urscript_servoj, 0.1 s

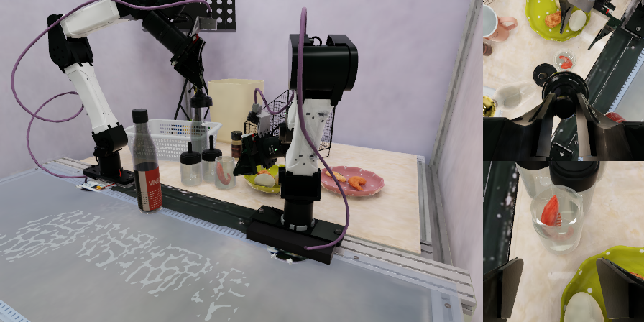R joints 24 58 10 9 -59 -35, 136 -96 78, 0 95 -32, 100 -2 -3, 79. L joints -77 70 84 -57 -12 -10, 101 18 307, 37 -65 -67, -87 -49 0, 20. Camera -565 -474 383, 82 45 -34, 48 -87 0
servoj([0.4115, 1.0173, 0.1800, 0.1545, -1.0382, -0.6036]) # right
rq_move(21) # right
servoj([-1.3356, 1.2167, 1.4661, -1.0012, -0.2084, -0.1801]) # left
rq_move(195) # left

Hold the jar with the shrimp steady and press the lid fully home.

servoj([0.4152, 1.0035, 0.1822, 0.1579, -1.0253, -0.5961]) # right
rq_move(0) # right
servoj([-1.2916, 1.3061, 1.4288, -0.8046, -0.1875, -0.1486]) # left
rq_move(255) # left
